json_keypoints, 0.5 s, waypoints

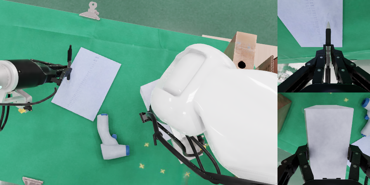R 462 -92 215, 19 2 -98, -55 83 -9, 64. L 560 216 83, 47 -28 -84, 37 92 -9, 10. Camera 283 -66 895, 29 6 -95, 21 -98 0
{"right": {"points": [439.5, -94.7, 332.6, 485.4, -126.6, 218.5, 439.1, -57.0, 211.2]}, "left": {"points": [503.3, 249.5, 183.6, 565.3, 229.9, 81.7, 554.2, 202.5, 84.5]}}

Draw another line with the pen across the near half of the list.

{"right": {"points": [437.7, -100.7, 329.6, 470.3, -110.6, 212.7, 447.2, -75.9, 210.7]}, "left": {"points": [498.3, 249.0, 171.1, 560.2, 225.3, 70.6, 551.9, 207.1, 71.8]}}
